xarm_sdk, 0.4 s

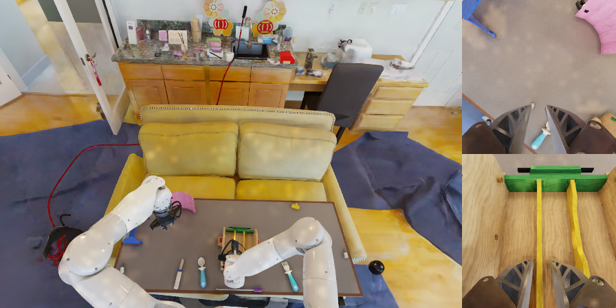R 364 23 248, 51 -1 -86, -1 -100 1, 17. L 417 325 409, -1 0 -100, 73 -68 -1, 17. Camera -59 54 1451, 67 1 -74, 5 -100 3
right.set_servo_cartesian([364.1, 22.7, 247.5, 179.6, -30.5, -0.1])
right.set_gripper_position(179)
left.set_servo_cartesian([416.7, 325.3, 409.0, -179.7, 0.2, 46.8])
left.set_gripper_position(179)

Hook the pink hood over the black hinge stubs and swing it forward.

right.set_servo_cartesian([356.2, 23.4, 258.3, 179.8, -30.1, -0.3])
right.set_gripper_position(191)
left.set_servo_cartesian([416.9, 325.2, 409.1, -179.6, 0.3, 46.8])
left.set_gripper_position(169)
